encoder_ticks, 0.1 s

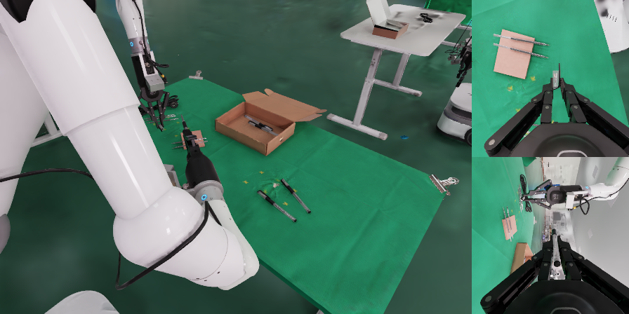R joints 31 -55 -31 38 -18 -87 -149, 295 -53 172, 50 87 0, 0 0 100, 8. L joints -114 53 100 -55 68 74 3, 363 190 65, -13 -32 -94, -95 32 2, 14. Camera -136 -627 663, 58 52 -63, 67 -74 0
2406,1422,1691,2476,1843,1063,357,8,753,2656,3183,1422,2823,2885,2083,14

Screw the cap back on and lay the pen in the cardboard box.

2406,1422,1691,2476,1843,1063,357,0,674,2749,3175,1469,2803,2973,2087,0
